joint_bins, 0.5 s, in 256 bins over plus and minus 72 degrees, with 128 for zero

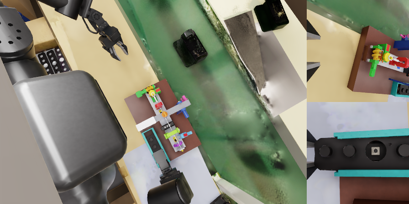R joints -30 -66 90 -139 -3 76 26, 169 -263 63, 0 -4 -100, 100 -4 0, 25. L joints -62 96 -113 -113 30 -7 -29, 239 334 151, 17 -59 -79, -96 -27 0, 38. Camera 192 -67 973, 8 16 -98, 88 -48 0

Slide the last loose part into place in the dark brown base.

128 132 128 128 128 133 128 58 128 128 128 128 128 128 128 91
